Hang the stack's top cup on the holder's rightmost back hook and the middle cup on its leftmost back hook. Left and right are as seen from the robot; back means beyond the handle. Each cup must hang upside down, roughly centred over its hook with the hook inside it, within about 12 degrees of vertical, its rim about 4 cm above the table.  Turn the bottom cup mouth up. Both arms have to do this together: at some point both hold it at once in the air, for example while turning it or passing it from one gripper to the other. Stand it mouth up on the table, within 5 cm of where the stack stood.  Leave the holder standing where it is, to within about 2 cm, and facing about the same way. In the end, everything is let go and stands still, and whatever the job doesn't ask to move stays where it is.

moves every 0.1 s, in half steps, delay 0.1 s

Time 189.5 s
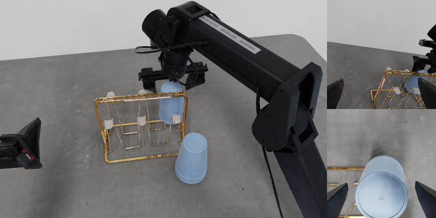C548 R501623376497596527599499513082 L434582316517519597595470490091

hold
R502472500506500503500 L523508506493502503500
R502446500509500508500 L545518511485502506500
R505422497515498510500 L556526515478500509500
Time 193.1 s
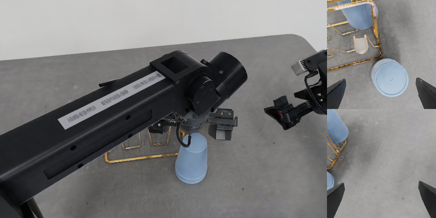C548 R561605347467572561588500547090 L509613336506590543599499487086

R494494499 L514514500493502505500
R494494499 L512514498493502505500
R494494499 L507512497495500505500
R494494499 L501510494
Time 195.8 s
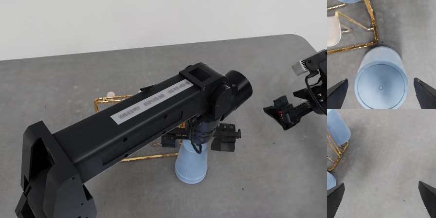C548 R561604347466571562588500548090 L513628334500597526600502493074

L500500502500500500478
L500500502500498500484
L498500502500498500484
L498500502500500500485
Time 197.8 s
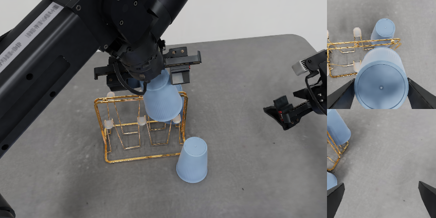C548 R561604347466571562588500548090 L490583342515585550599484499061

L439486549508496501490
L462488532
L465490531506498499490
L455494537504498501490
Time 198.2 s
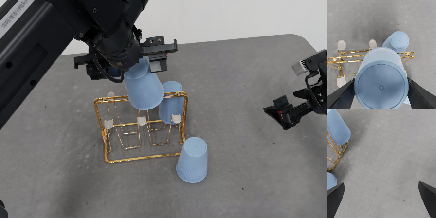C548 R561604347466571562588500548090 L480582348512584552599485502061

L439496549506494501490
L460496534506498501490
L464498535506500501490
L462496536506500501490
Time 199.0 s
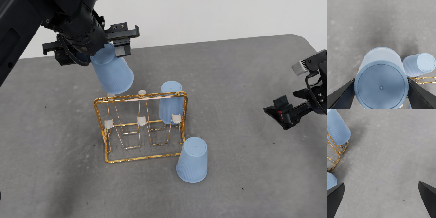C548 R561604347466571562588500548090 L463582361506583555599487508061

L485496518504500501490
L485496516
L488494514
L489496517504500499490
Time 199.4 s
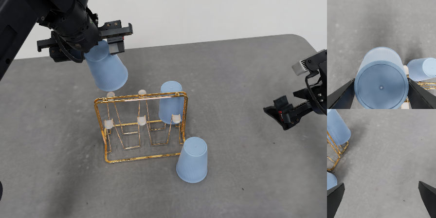C548 R561604347466571562588500548090 L460582363505583556599488509061

L490496515
L490496515
L492496513
L498496510
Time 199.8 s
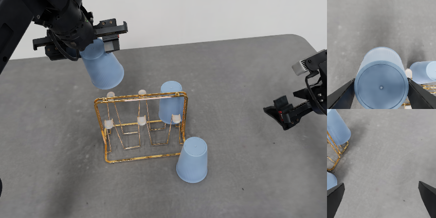C548 R561604347466571562588500548090 L457582365505583556599488510061

L503494507
L503496507
L501496506
L501496504
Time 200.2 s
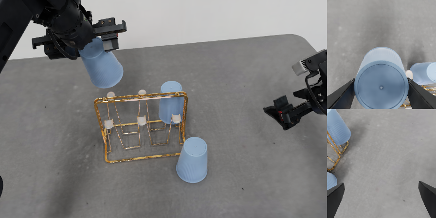C548 R561604347466571562588500548090 L457582365505582556599488509061

L501496504
L501496504
L501496504
L501496504
L501496504
L501496504
L501496504
L501496504
R481508491 L503516509498500502490
R462516482 L502534511491500503490
R449520476 L500546512489498504490
R445522475 L499546508487498504490
R451520480 L499536508489498502490
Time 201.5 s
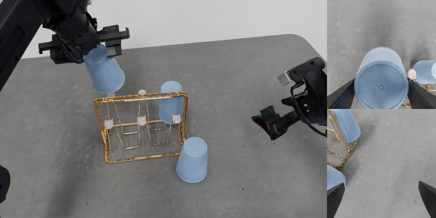C548 R552607342464571561586500551090 L458588367504585552599490510061

R451520480500506500500 L497538508489498502490
R447522479502506500500 L497538506491498503490
R451522480502506500500 L499536506491498503490
R452522482502508500500 L503540509489500502490
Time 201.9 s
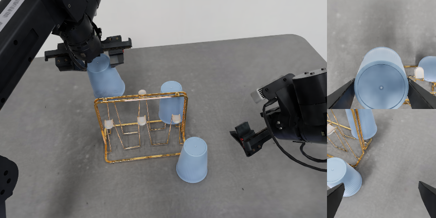C548 R539613336463571560585500552090 L458596368501589545599493511061

R448524482502508500500 L503544509489500502490
R450524482502508500500 L503540505489500502490
R450526482502508500500 L503542505489498502490
R450528482502508500500 L503548505488498502490
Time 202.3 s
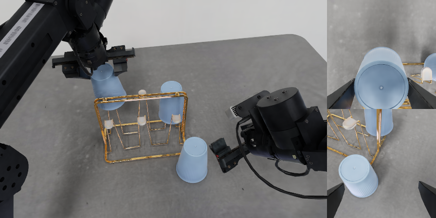C548 R528618331464572560585500552090 L458605369499592539599496511061

R456526485502508502500 L504542503489500502490
R463520488504508503500 L504546501488500502490
R471514493504508503500 L504548501488500502490
R478510497502506500500 L504546499488500502490
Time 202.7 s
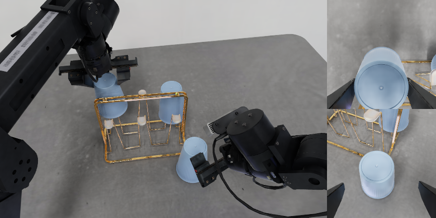C548 R519623327464571560586500551090 L458613370498595532599499512061

R492504501502506500500 L504536499489500502490
R499500504 L503530496492500501490
R503496507 L502524498494500501490
R503498507 L504520501
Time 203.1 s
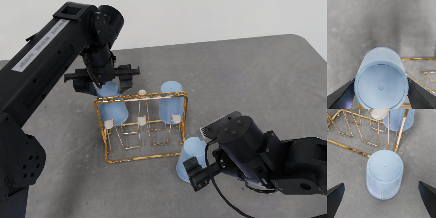C548 R518624326464571560586501550090 L459618370496596527599500512061

R503498505 L504518501496500499490
R503498505 L504516503
R503498505 L502518502
R503498507 L501516504
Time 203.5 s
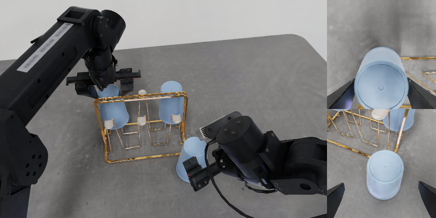C548 R518624326464571560586501550090 L459622370496597525599501512061

R505498505 L499512504
R505498505 L499504504
R505498505 L498504502
R505498505 L500504502
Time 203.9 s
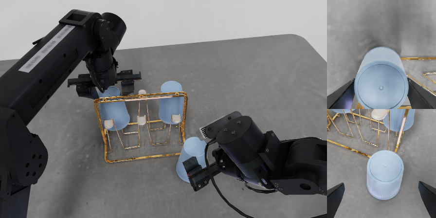C548 R518624326464571560586501550090 L459623370497597525599500512061

R505498505 L500504502
R505498507 L498504502
R505498505 L498504502
R503498505 L500502502
R503498505 L498504502
R503498505 L498504502
R505498505 L500502502
R505498507 L498504502
R503498505 L498504502
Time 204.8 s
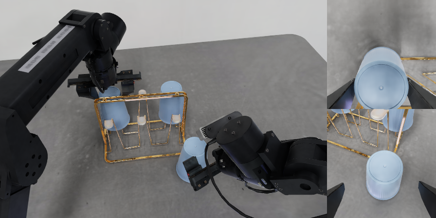C548 R518624326465571561587501550090 L459623370497597525599500512061

R503498505 L498502502
R503498505 L498504502
R503498505 L498504502
R501498504 L498504502
R502498502 L498504502
L498504502
L498504502
L498504502
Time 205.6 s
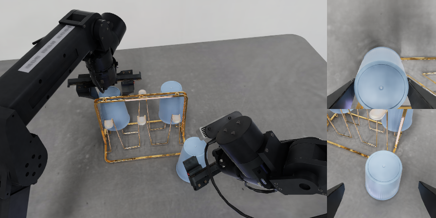C548 R518624327465571561587500549090 L459623370497597525599500512061

L500502502
R495514515
R490530527
R482540534
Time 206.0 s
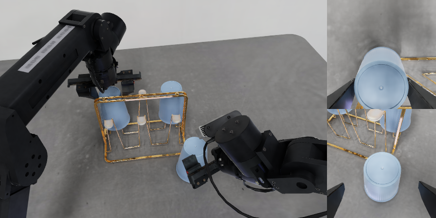C548 R518626329466571562588500548090 L459623370497597526599500512061

R477540533
R477534531
R479532527
R487522520
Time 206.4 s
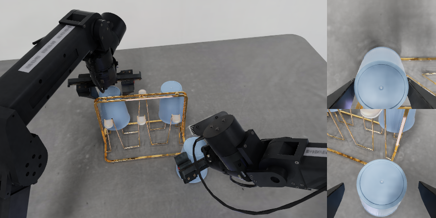C548 R514634335467571562588500548090 L459623370497597526599500512061

R490514511
R495506503500498500460 L498502500500500502522
R498504500500498500460 L498502500500500502522
R498504500500498500472 L498500500500500500516
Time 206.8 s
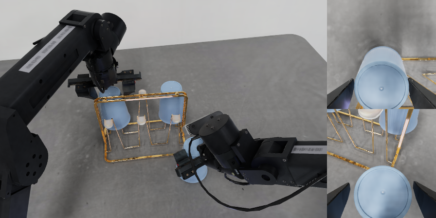C548 R513635337466571562588500548063 L459624370496597525599501512079

R498504500500498500487
R498504498500498500487
R500504498500498500487 L502496498
L502496498
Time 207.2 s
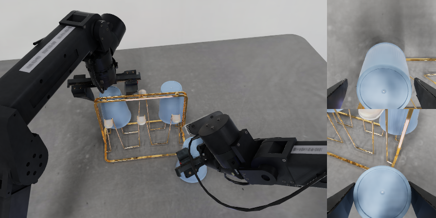C548 R513635337466570562588500548063 L459624370496597525599501512081

R502482490 L502470498504500499500
R503460480 L504442499509500497500
R501456484496500510490 L503422494515500494500
R500468490493504517490 L504420486517500495500
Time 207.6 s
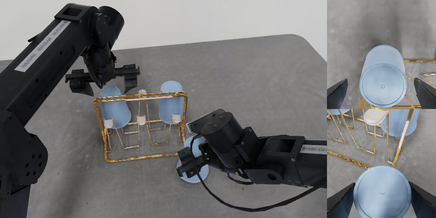C548 R513629335464570562587502549063 L459615371498595530599499512081

R497480491491504521490 L504424486519500493500
R495482495487504528490 L507444469519494483500
R492482497486504534490 L506458448521488473500
R492484497486506536490 L510466441522486463500
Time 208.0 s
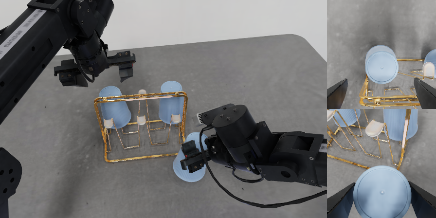C548 R513626334457568559588516545063 L459605365503592539599491514081

R490482496486506538490 L511472443522484461500
R490482496487506541490 L509478443522484461500
R488482496487504541490 L510478441520484461500
R488480498488504539490 L510474441521484459505
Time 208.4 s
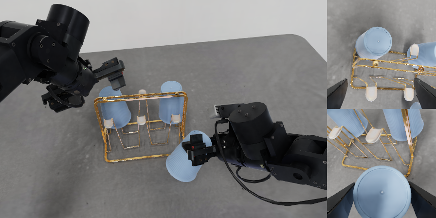C548 R512623333443560556582543538063 L459601349520583553590464522081

R488478498488504539490 L510476439521482459505
R490478498487506541490 L510476439520482461500
R490478498487506541490 L512476439520484461500
R490476498487506541490 L515478444520486461500
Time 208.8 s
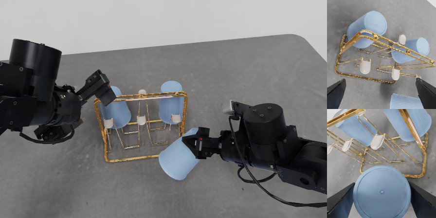C548 R511621333434552554573561530062 L460599338531571563578443526086

R490474498487504541490 L519482444520484461500
R490474498487504541490 L528486452520484461500
R492474497489504541490 L529488458522482461500
R492474497489504541490 L536494465522482461500
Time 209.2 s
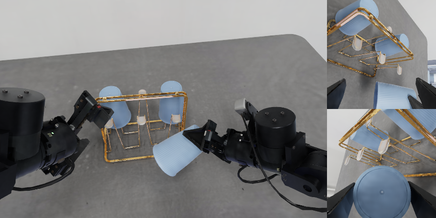C548 R510618333425540553557580521062 L464599326539555574560424525086

R492472499489504541490 L539496470522480461500
R492472499489506541490 L546500479524480461500
R492474497490506539490 L549500484524478461500
R494472497490504539490 L556502489525478459500
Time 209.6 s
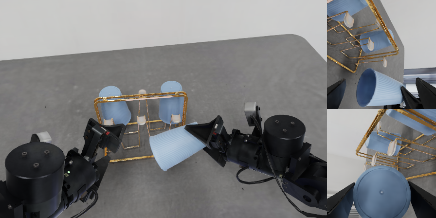C548 R509614332420523555534593510062 L474603319541534585537409518086

R494474499490504537490 L556504493524480461500
R496478497494502527490 L535496497519484471500
R496482497497502522490 L529490499516486474500
R498486498497502520490 L529494497516488478500
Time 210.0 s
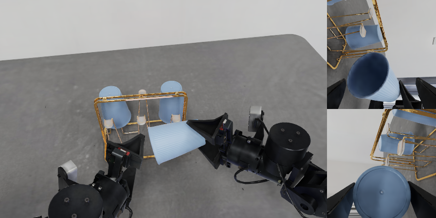C548 R508612332418513556518598504062 L483606318538519591521403512086

R498488498497502518490 L529502495513490480500
R498486498497502516490 L523496496511492482500
R498488498498502512490 L515494496508494485500
R500492498498500510490 L511496496508496489500
